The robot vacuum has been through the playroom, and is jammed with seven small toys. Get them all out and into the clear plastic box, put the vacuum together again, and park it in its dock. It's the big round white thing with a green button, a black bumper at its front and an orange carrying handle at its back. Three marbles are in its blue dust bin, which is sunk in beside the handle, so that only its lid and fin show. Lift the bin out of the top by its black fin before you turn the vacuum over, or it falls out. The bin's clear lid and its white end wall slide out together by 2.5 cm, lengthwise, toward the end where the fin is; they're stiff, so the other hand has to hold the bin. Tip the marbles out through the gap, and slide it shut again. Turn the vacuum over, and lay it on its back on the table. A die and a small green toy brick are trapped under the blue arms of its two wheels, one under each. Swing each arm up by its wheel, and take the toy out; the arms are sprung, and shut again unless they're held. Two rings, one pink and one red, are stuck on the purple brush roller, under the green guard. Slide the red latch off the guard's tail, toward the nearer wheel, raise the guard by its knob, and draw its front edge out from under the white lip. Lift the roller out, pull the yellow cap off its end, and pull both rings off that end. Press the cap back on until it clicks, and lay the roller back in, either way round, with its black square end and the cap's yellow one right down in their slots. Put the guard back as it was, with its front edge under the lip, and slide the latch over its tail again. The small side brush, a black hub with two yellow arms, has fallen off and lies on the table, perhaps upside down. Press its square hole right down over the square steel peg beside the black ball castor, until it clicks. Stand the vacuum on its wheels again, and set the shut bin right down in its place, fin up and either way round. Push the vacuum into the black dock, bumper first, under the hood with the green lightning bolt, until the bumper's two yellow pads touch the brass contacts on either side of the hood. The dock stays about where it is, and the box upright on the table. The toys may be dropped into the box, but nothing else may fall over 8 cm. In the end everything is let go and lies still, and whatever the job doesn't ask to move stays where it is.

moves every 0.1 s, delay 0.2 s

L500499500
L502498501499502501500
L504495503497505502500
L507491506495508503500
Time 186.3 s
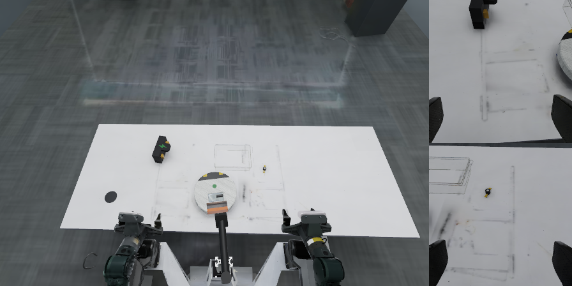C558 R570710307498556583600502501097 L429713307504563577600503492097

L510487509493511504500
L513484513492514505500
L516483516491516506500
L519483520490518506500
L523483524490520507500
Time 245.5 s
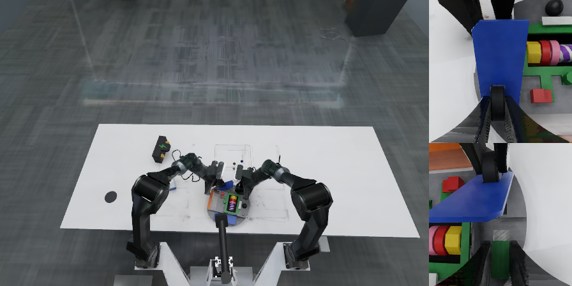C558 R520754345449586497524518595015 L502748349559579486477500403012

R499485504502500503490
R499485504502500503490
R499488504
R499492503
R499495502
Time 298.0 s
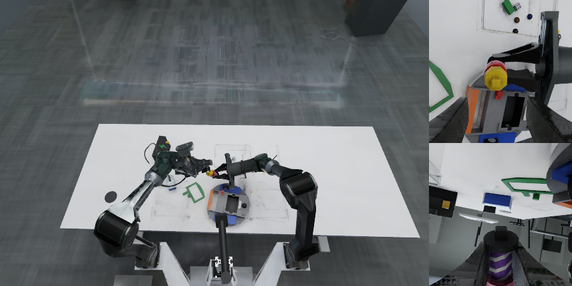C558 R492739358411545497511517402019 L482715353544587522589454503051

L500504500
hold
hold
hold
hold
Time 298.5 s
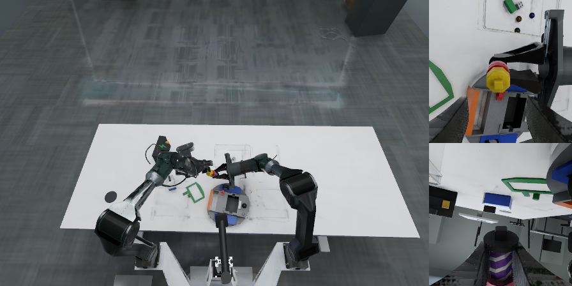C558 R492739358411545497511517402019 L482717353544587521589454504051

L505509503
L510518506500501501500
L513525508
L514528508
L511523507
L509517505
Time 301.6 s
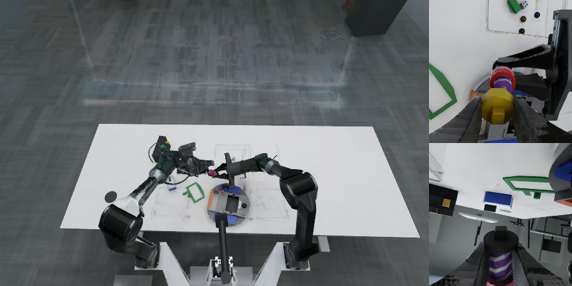C558 R492738358411545498511518402019 L481722357539590519591459504028

L480526519495498510490
L478531522494498512490
L482522516496498509490
L482524514495499510490
L481528513495500511490
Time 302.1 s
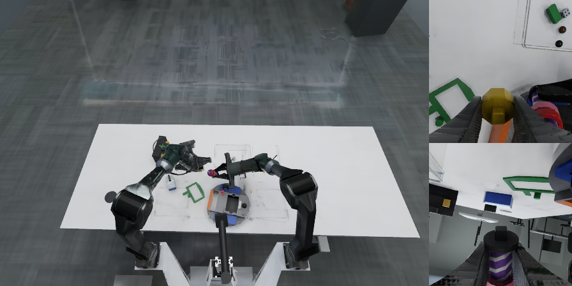C558 R492738358411545498511518402019 L475734364527595513596472508027

L479535515493501513490
L482525511495500510490
L483526508495501511490
L484530506494503513490
L485534505493504514490
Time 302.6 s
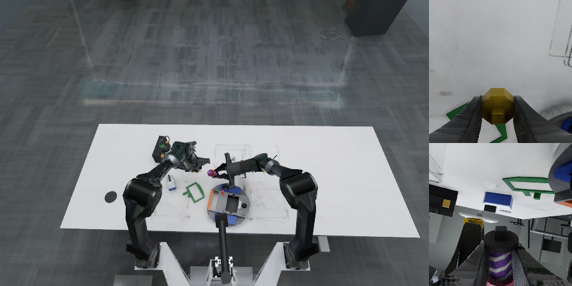C558 R492738358411545498511518402019 L471746368515599507599485507027

L487537503494503512490
L492535501496503508490
L495527501498502505490
L497519503
L497510502
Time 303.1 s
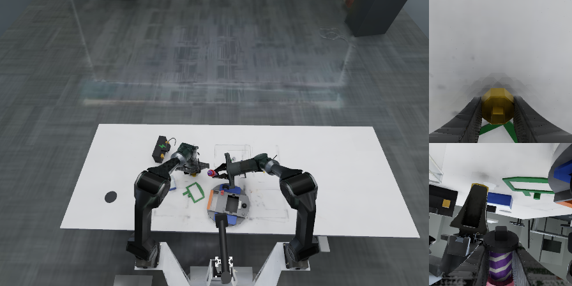C558 R492738358411545498511518402019 L467760368502600498600498504027

L496504502
L496502500
L496501500
L496501500500500501518
L496501500500500501518
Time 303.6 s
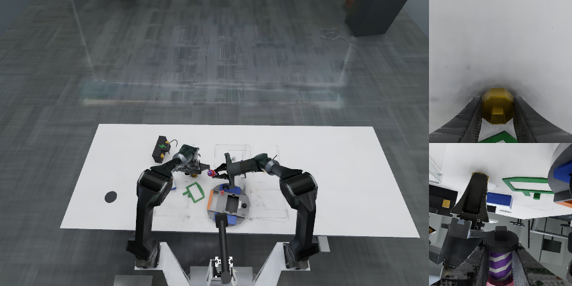C558 R492738358411545498512518402019 L467763369502600499600498503027

L496501500500500501515
L497500500
L498500500
hold
hold
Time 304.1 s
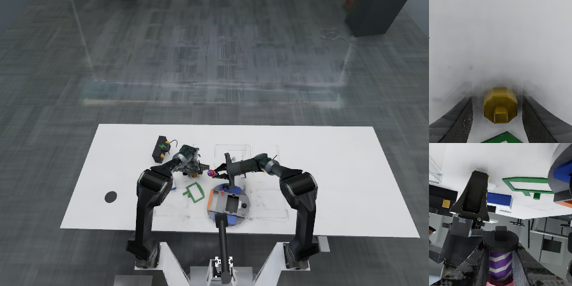C558 R492738358411545498512518402019 L466763369501600499600499503044

L500478500501498499500
L499456500502498498500
L504439500506495492500
L508432500509493486500
L515432495510493481505
L519436486510495480505
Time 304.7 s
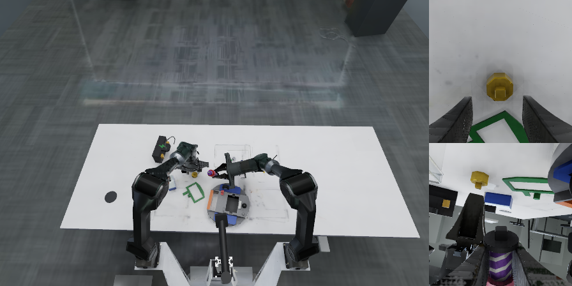C558 R492738358411545498512518402019 L467748369506600505600494506044

L523440477509498480505
L526441471509500480500
L528444467509502481500
L530447464509504481500
L526467475507504487500
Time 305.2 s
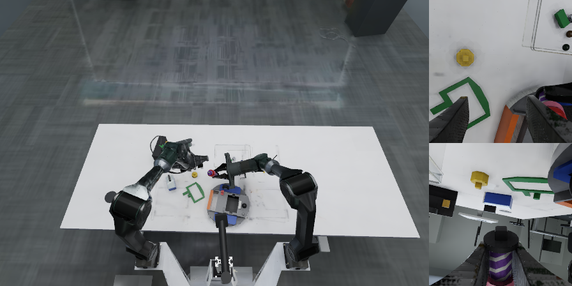C558 R492738358411545498512518402019 L474725360530594517594468509051

L520485487504503491500
L514497496502502495500
L511501499502502496500
L511501499502502497500
L511502500502502497500
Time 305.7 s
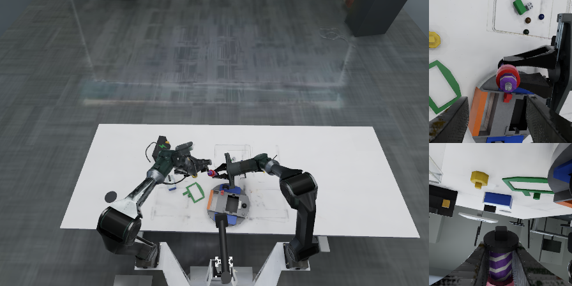C558 R492738358411545498512518402019 L480719354541589520590457505051

L511502500501501497500
L508501500
L506500500
L505499500
L505499500
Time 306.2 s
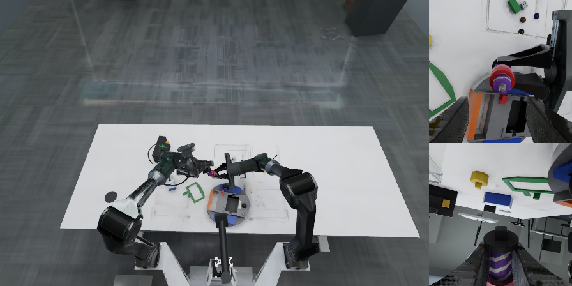C558 R492738358411545498512518402019 L482720354542588521590456504051

L505499500
L504499500
L502499500
hold
hold
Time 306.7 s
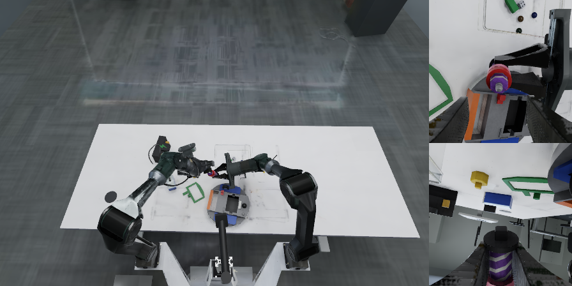C558 R492738358411545498512518402019 L483719353544588521589455504051

hold
L504508503
L509516505
L512523506
L512525506
